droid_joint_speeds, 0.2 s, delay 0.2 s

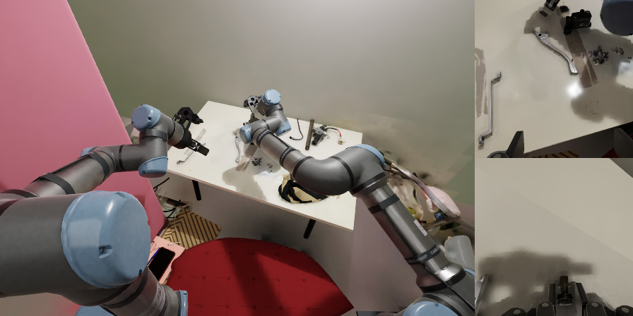R joints -60 -163 -31 -47 92 -4, 928 18 22, 39 28 -88, 57 -82 0, 22. L joints -83 -92 -119 -33 68 37, 572 222 223, 45 -32 -84, -57 -82 0, 87. Camera -103 42 911, 67 3 -74, 3 -100 -2

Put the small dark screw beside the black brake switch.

[0.00, 0.08, 0.04, -0.12, 0.00, 0.00, 0.75, 0.00, 0.00, 0.00, 0.00, 0.00, 0.00, 0.00]
